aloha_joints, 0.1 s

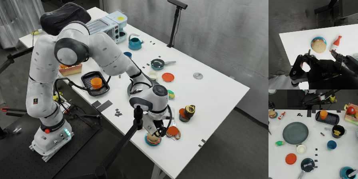R joints -40 24 -16 -127 13 150 -49, 299 -458 91, 0 0 -100, 29 96 0, 88. Camera -273 -717 1110, 56 39 -74, 57 -82 0
[-0.703, 0.421, -0.273, -2.215, 0.229, 2.617, -0.850, 1.00]

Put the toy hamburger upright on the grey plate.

[-0.720, 0.492, -0.252, -2.193, 0.261, 2.666, -0.871, 1.00]
